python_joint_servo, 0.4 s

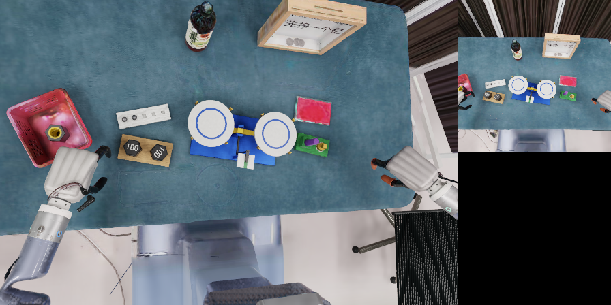R joints 35 -49 -12 -76 -116 67 22, 325 -376 151, -19 18 -97, 72 69 -1, 29, tips -13 97 122, -27 126 139, -29 76 89, -43 78 74, -58 79 61. L joints -10 -66 -15 -82 -76 -54 160, 355 341 122, 4 -60 -80, 95 -22 21, 47, tips 8 89 127, 26 129 145, 23 80 76, 40 82 68, 57 81 60. Camera 350 246 894, 5 -25 -97, -3 -97 25
right.servo_j([0.610, -0.857, -0.209, -1.333, -2.021, 1.173, 0.376])
right.gripper.move(0.029)
right.move_thumb(-0.013, 0.097, 0.122)
right.move_index(-0.027, 0.126, 0.139)
right.move_middle(-0.029, 0.076, 0.089)
right.move_ring(-0.043, 0.078, 0.074)
right.move_little(-0.058, 0.079, 0.061)
left.servo_j([-0.177, -1.151, -0.262, -1.434, -1.332, -0.940, 2.796])
left.gripper.move(0.047)
left.move_thumb(0.008, 0.089, 0.127)
left.move_index(0.026, 0.129, 0.145)
left.move_middle(0.023, 0.080, 0.076)
left.move_ring(0.040, 0.082, 0.068)
left.move_little(0.057, 0.081, 0.060)

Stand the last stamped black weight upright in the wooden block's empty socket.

right.gripper.move(0.032)
right.move_thumb(-0.013, 0.097, 0.121)
left.servo_j([-0.298, -1.020, -0.173, -1.345, -1.103, -0.986, 2.690])
left.gripper.move(0.054)
left.move_index(0.026, 0.128, 0.145)
